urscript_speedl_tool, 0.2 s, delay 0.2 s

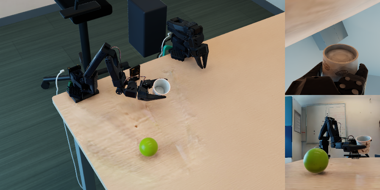R 76 927 1021, 97 5 -22, 22 -43 88, 57. Camera 998, 0 68 74, 100 0 0

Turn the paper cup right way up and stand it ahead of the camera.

speedl(in_tool([0.055, 0.010, 0.017, -0.08, -0.04, -0.67]), a=5)
rq_move(132)
